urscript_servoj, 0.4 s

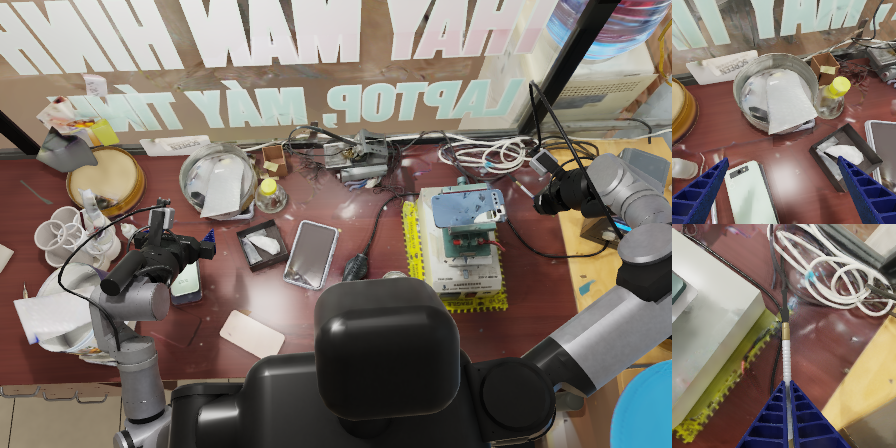R joints 85 -136 -53 -68 25 -38 25, 450 -475 172, 37 21 -90, 57 -82 5, 6. L joints -2 29 23 -125 47 75 101, 431 329 222, 76 -19 -62, -24 -97 0, 103. Camera -6 25 1287, 36 -2 -93, -9 -100 -1
servoj([1.4821, -2.3791, -0.9187, -1.1912, 0.4377, -0.6626, 0.4291]) # right
rq_move(240) # right
servoj([-0.0363, 0.5122, 0.4090, -2.1783, 0.8149, 1.3052, 1.7675]) # left
rq_move(0) # left

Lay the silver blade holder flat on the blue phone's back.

servoj([1.2348, -2.2783, -0.9383, -1.2086, 0.5781, -0.9826, 0.3003]) # right
rq_move(255) # right
